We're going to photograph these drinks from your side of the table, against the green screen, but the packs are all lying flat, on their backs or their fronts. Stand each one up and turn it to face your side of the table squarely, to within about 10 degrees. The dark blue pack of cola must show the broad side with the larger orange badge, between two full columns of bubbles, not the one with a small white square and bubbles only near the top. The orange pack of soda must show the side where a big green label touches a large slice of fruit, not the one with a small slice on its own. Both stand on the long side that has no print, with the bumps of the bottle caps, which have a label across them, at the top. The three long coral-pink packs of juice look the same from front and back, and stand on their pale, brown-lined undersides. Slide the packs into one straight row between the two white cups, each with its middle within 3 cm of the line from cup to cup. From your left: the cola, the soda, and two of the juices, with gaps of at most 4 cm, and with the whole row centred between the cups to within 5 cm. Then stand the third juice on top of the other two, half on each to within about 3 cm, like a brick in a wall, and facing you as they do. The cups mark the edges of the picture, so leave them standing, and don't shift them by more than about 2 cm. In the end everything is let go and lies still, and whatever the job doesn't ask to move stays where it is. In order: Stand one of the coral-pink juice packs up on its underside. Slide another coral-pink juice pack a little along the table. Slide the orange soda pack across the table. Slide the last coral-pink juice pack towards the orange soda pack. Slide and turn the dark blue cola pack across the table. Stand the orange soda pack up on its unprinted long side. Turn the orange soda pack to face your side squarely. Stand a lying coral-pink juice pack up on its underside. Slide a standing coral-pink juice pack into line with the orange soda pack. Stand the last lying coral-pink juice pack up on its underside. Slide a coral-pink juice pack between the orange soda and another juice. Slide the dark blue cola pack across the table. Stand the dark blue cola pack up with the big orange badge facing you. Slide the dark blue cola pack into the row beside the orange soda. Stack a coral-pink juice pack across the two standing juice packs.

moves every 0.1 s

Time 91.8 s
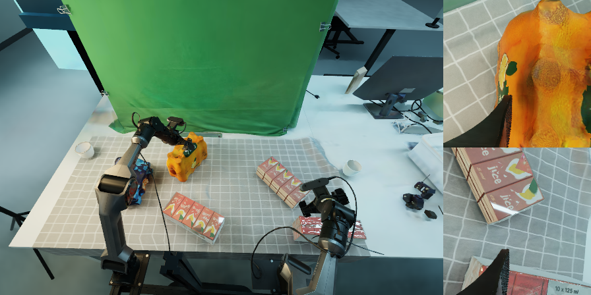C551 R597674330528580553588457519100 L462684400545585527582473449097

L502512498498502502500
L502513498498502502500
L501511498498502502500
L501512498498502502500
L501512498498502502500
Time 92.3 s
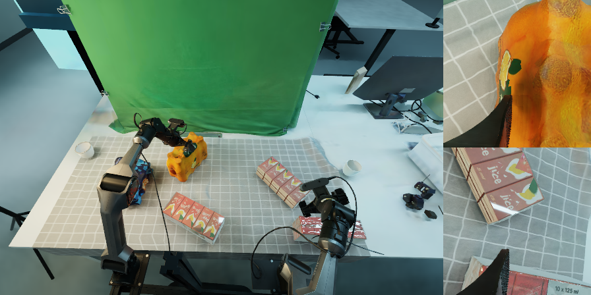C551 R597674330528580553588457519100 L463687400544586525582473449097

L501512498498502502500
L501514498498502502500
L501512498498502502500
L500510498498502502500
L500508498
